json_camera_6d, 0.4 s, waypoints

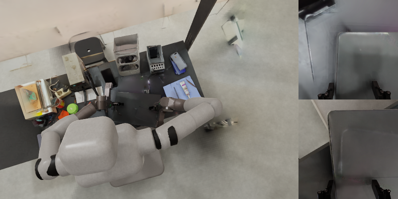R 44 79 1426, -28 19 94, -94 -24 -24, 70. L -234 37 1433, 27 5 96, 96 -3 -27, 70. Camera 1449, 0 -21 -98
{"right": {"position": [0.044, 0.079, 1.426], "rotation": [-0.176, 0.953, -0.247, -0.943, -0.235, -0.236], "gripper": 0.070}, "left": {"position": [-0.234, 0.037, 1.433], "rotation": [-0.015, -0.998, 0.061, 0.961, -0.031, -0.273], "gripper": 0.070}}

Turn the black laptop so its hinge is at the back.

{"right": {"position": [0.005, 0.030, 1.425], "rotation": [0.099, 0.966, -0.238, -0.936, 0.009, -0.352], "gripper": 0.070}, "left": {"position": [-0.211, 0.068, 1.411], "rotation": [-0.275, -0.959, 0.065, 0.914, -0.282, -0.292], "gripper": 0.070}}
